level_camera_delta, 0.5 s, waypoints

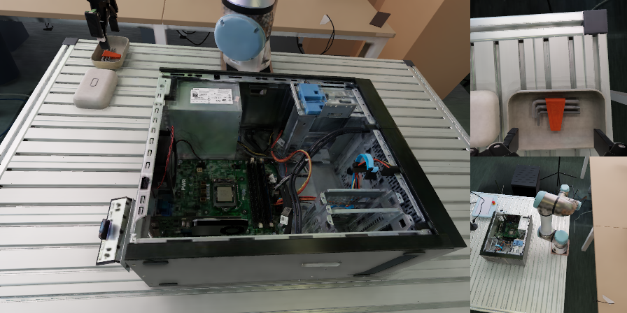R -312 424 702, 0 100 0, 1 0 100, 87. Camera 483, 8 80 59, 99 -10 0

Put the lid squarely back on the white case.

R490504442500569500499
